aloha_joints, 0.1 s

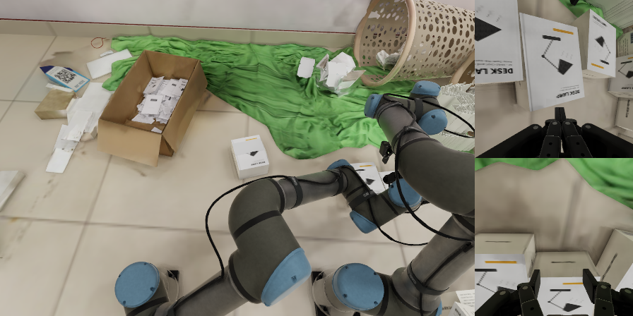R joints -104 -111 -97 -79 85 -20, 467 -579 113, -27 -3 -96, 12 -99 0, 61. L joints -154 -139 -68 -30 88 -69, 275 -574 121, 24 -53 -82, 2 -84 55, 0. Camera -105 25 1048, 53 1 -85, 1 -100 0
[-2.682, -2.421, -1.180, -0.516, 1.530, -1.211, 0.01, -1.818, -1.935, -1.689, -1.376, 1.480, -0.355, 0.69]

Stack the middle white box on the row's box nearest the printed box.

[-2.729, -2.473, -1.106, -0.505, 1.566, -1.241, 0.00, -1.818, -1.935, -1.689, -1.376, 1.480, -0.355, 0.69]
